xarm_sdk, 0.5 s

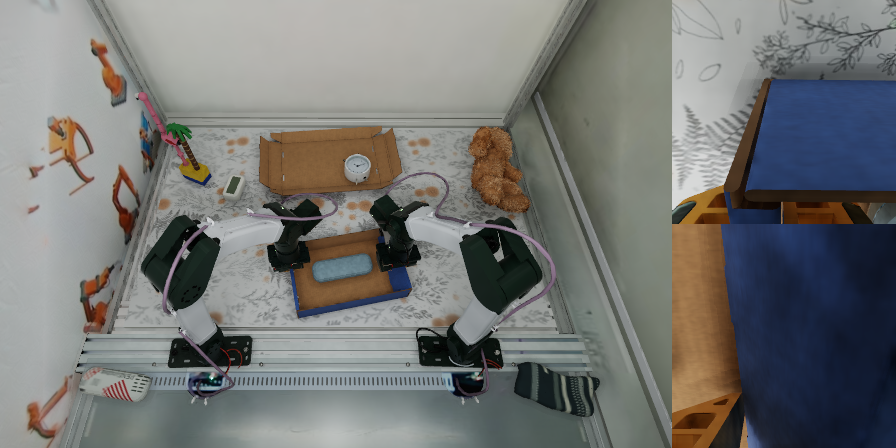R 223 -160 23, -2 0 -100, 21 -98 0, 37. L 216 118 26, -2 2 -100, 20 -98 -2, 8. Camera -179 -1 946, 50 0 -87, 0 -100 0
right.set_servo_cartesian([223.2, -160.5, 23.4, -179.8, 1.1, 12.1])
right.set_gripper_position(341)
left.set_servo_cartesian([216.3, 118.0, 25.6, -178.9, 0.7, 11.8])
left.set_gripper_position(74)

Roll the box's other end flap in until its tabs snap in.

right.set_servo_cartesian([226.2, -168.0, 23.0, -180.7, 2.0, 11.3])
right.set_gripper_position(294)
left.set_servo_cartesian([215.8, 117.3, 25.5, -179.1, 1.0, 11.7])
left.set_gripper_position(0)
